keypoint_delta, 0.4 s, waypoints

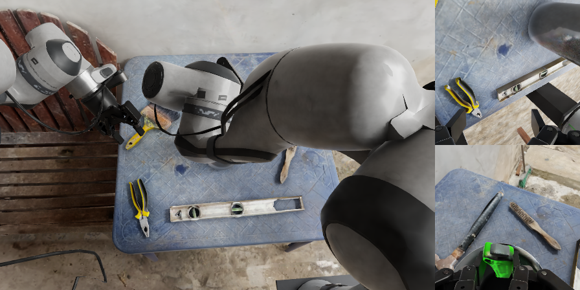R 96 732 442, 56 78 29, 47 -2 -88, 35. L -213 814 395, 53 72 -44, 82 -57 5, 80. Camera 1005, 4 91 42, 100 -5 0

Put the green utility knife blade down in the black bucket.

R497567503513502470480503532 L509550484477522487468482464
